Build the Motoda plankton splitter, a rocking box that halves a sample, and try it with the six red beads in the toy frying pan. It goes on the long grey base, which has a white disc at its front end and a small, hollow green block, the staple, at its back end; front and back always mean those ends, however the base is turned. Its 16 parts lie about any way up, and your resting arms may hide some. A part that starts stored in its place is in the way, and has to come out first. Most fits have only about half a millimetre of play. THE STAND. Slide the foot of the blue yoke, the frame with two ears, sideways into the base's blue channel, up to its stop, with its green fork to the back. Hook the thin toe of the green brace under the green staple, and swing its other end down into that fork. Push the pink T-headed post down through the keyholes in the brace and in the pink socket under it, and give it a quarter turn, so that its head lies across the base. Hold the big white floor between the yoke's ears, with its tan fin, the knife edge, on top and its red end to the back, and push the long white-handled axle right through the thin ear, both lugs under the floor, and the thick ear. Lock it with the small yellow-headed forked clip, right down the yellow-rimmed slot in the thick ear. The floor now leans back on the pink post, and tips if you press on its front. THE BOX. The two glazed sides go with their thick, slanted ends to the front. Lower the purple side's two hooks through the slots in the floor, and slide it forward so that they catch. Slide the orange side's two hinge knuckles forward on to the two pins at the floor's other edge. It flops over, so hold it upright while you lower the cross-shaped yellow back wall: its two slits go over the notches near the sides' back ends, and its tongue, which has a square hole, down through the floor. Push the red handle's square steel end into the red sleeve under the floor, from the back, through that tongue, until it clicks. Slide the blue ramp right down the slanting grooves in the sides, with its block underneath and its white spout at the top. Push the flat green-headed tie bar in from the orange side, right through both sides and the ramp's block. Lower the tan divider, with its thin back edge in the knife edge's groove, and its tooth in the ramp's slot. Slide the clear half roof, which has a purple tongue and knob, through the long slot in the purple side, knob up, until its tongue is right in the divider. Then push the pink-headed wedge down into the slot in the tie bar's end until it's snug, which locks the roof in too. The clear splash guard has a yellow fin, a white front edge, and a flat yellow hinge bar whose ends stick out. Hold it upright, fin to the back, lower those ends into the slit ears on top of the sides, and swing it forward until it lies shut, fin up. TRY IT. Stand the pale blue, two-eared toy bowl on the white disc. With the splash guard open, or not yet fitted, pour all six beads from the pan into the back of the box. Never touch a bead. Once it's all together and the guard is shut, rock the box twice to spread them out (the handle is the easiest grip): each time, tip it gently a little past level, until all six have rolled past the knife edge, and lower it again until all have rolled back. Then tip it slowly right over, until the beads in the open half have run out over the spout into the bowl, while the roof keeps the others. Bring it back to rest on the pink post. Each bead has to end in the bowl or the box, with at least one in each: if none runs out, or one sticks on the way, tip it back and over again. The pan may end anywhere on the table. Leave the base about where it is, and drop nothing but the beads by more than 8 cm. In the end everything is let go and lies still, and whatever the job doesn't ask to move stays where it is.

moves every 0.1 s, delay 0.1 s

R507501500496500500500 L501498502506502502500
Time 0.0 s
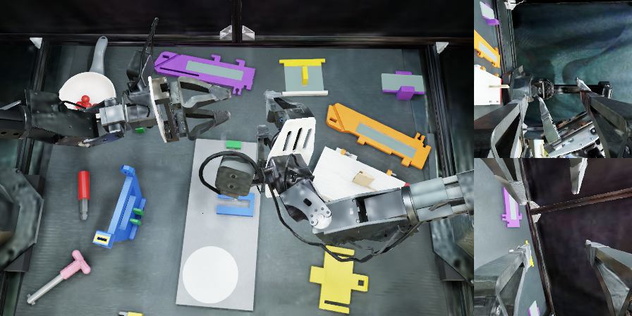C570 R508660329466536587516411543059 L495661330597503523503400502059

R514503501492501499500 L503497504512503505500
R526501499483500501500 L502500506522506510500
R535499496477500503500 L502503505530510514500
R539498488471498506500 L499513506538514519500
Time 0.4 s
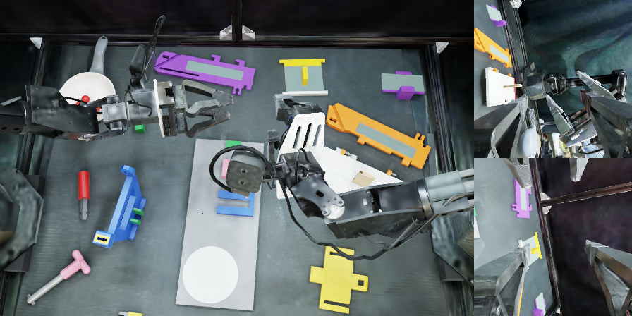C570 R514662328467548581514417554059 L496664330598510518513402486059

R540499482468496508500 L496522509543516522500
R536495473468493512500 L495531507542519521500
R533493467468492515500 L495537505538521520500
R529486461469490520500 L499541494531527515500
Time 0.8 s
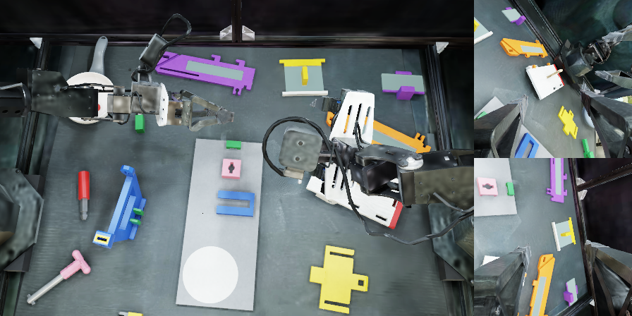C570 R527662321458570557516444581059 L494675331595530506527425439059

R525480457470489524500 L502539485526531510500
R520474458474489527500 L505531474521537503470
R517470461477490528500 L506524468517540499470
R514471467481492525500 L503514471514540495483
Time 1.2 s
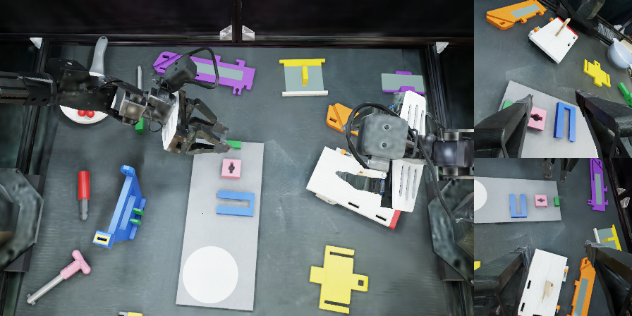C570 R536655307432568526515478596059 L494689324588542480504450413040

R511472474485494523500 L500507475514539493500
R507480482489496517500 L494503483515539491500
R505484488493497512500 L490501488516539489500
R501492494496499506500 L487500496515536488500
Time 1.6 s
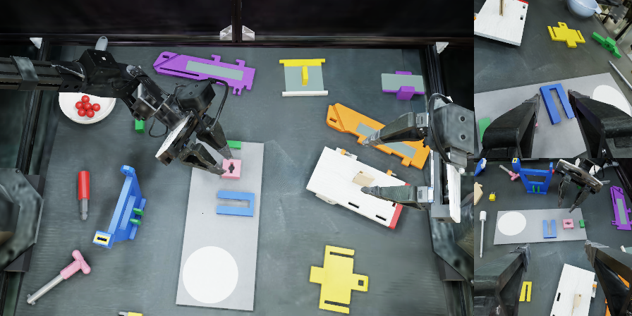C570 R541646299415552511511497599059 L492694314573543446458467416030

R499496496498499503500 L486500502514532489500
R497500498 L481501509516534488500
R497500499 L476503514518537487500
R497501499 L467507519518540486500
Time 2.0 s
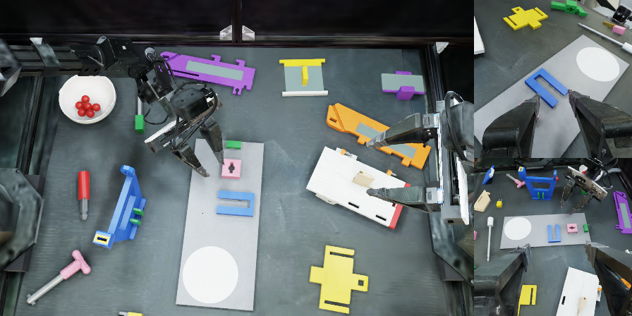C570 R541644298413548509510499599059 L486696314550547427422489439030

R498501499 L461511523518542486500
R498500500 L455515515512541489500
L451517507506539494500
L450515490499533501500
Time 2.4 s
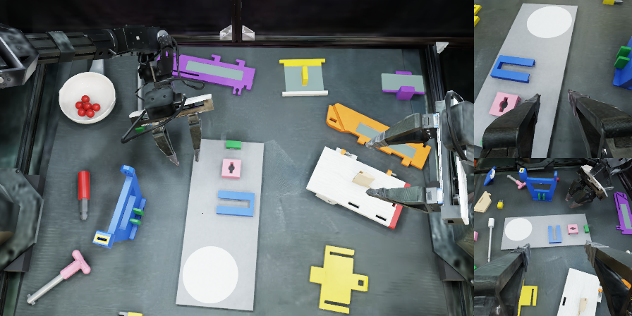C570 R541644298413548509510500599059 L471702319517555418401510486030

L449512478495527507500
L457507476494519510500
L466502477494515510500
L480499482496509505500
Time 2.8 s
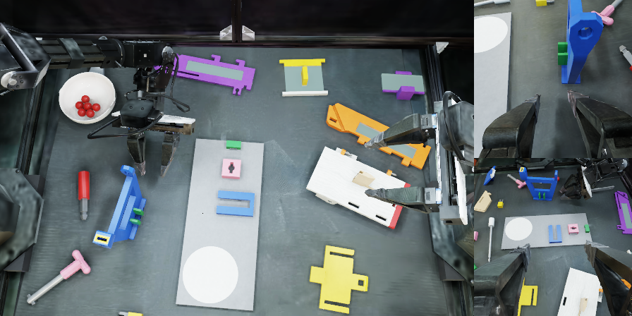C570 R541644298413548509510500599059 L454707314488552415401503516030

L491498485498504501500
L498498490
L500497494
L502495497
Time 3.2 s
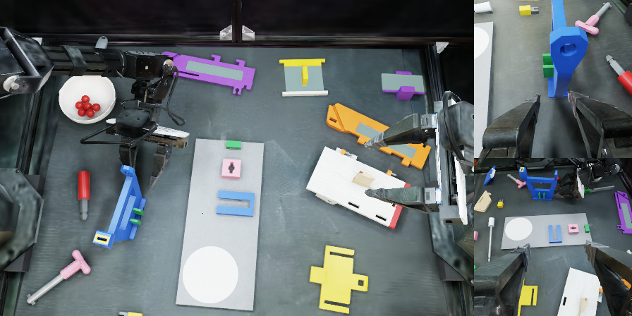C570 R541644298413548509510500599059 L450708310481549415402499521030

L502495497
L502495498
L502495498
L502495498
L502496499
